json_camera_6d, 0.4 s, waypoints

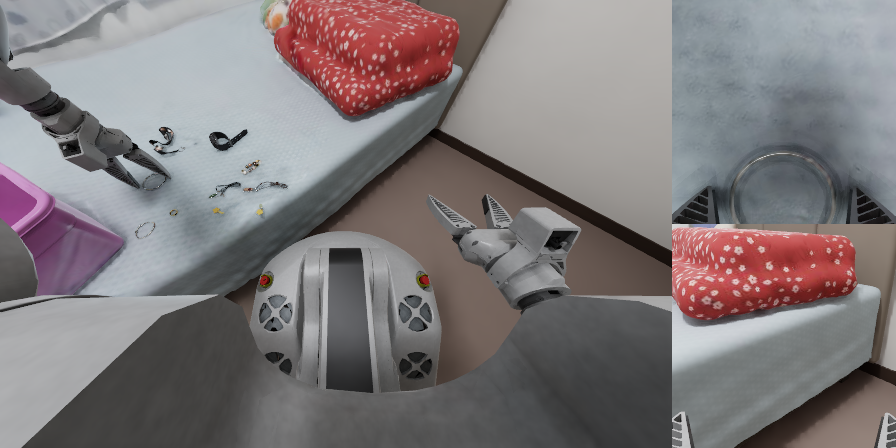R 283 -56 436, 0 -67 74, 100 -1 -1, 119. L -595 -144 604, -3 39 92, -91 37 -19, 83. Base. Head 0 62. Camera 482, 0 -46 -89
{"right": {"position": [0.283, -0.056, 0.436], "rotation": [-0.012, -0.740, -0.673, 1.000, -0.008, -0.008], "gripper": 0.119}, "left": {"position": [-0.595, -0.144, 0.604], "rotation": [0.412, 0.843, -0.345, -0.911, 0.368, -0.188], "gripper": 0.083}, "base": [0.000, 0.000, 0.000], "head": [0.000, 1.084]}

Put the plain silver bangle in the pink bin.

{"right": {"position": [0.283, -0.056, 0.436], "rotation": [-0.012, -0.740, -0.673, 1.000, -0.009, -0.008], "gripper": 0.119}, "left": {"position": [-0.596, -0.143, 0.604], "rotation": [0.412, 0.844, -0.345, -0.911, 0.367, -0.189], "gripper": 0.061}, "base": [0.000, 0.000, 0.001], "head": [0.000, 1.083]}
